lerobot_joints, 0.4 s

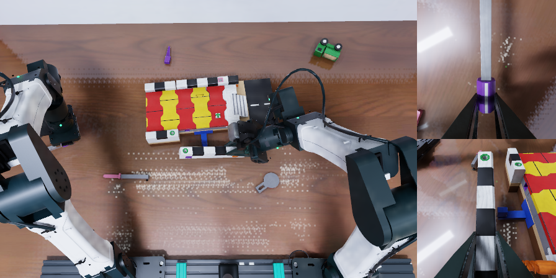R joints 19 110 58 -19 -57 -67, 300 -6 67, -9 85 -52, 100 10 0, 22. L joints 21 120 88 -61 -13 -90, 335 429 53, -12 20 -97, 92 38 -3, 19. Camera 54 30 794, 35 2 -93, 0 -100 -2
{"right_j1.pos": 19.0, "right_j2.pos": 109.6, "right_j3.pos": 57.5, "right_j4.pos": -18.6, "right_j5.pos": -57.1, "right_j6.pos": -66.9, "right_grip.pos": 24, "left_j1.pos": 20.5, "left_j2.pos": 120.0, "left_j3.pos": 87.6, "left_j4.pos": -61.1, "left_j5.pos": -13.0, "left_j6.pos": -90.3, "left_grip.pos": 20}

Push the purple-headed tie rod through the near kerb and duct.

{"right_j1.pos": 18.5, "right_j2.pos": 109.9, "right_j3.pos": 58.4, "right_j4.pos": -18.5, "right_j5.pos": -57.3, "right_j6.pos": -66.6, "right_grip.pos": 0, "left_j1.pos": 20.5, "left_j2.pos": 117.8, "left_j3.pos": 87.6, "left_j4.pos": -61.5, "left_j5.pos": -13.4, "left_j6.pos": -90.3, "left_grip.pos": 0}
